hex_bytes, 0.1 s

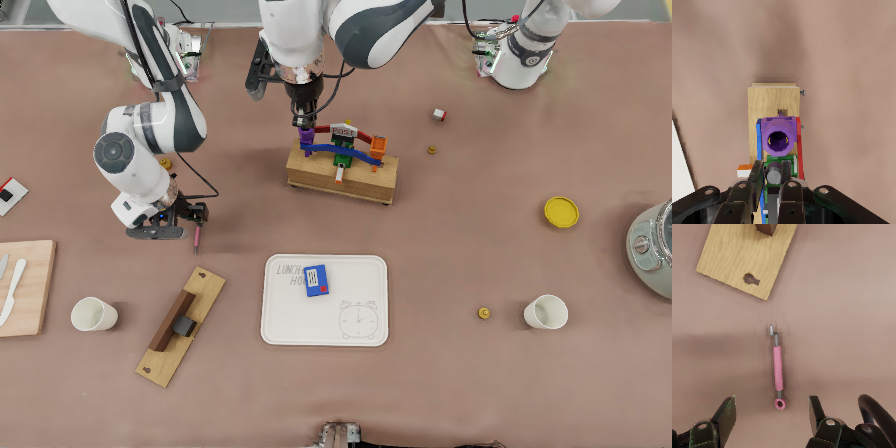R -385 970 349, 1 100 0, -100 1 0, 59. L -68 774 511, 2 100 2, 19 -2 98, 15. Camera 1050, -2 94 33, 100 2 0

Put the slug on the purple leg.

8008008008008008004A7800800800800800800FFF
